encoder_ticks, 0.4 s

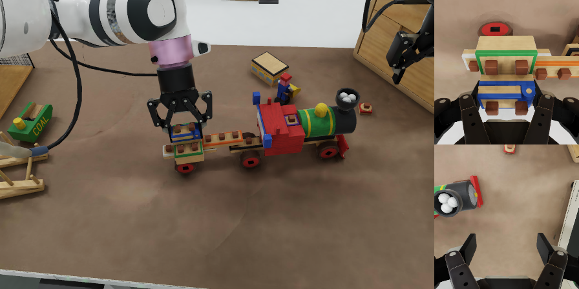R joints -44 -11 46 -113 5 105 0, 519 -322 251, 0 -1 -100, 5 -100 1, 80. L joints 3 21 -29 -102 -9 98 -33, 468 134 108, -46 -13 -88, 20 -98 4, 64. Camera -7 -2 703, 61 9 -79, 9 -100 -4
1547,1920,2574,757,2109,3245,2047,80,2078,2284,1713,885,1944,3164,1678,64

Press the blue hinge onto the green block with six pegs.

1547,1920,2574,757,2109,3245,2047,80,2073,2292,1718,885,1946,3167,1679,24
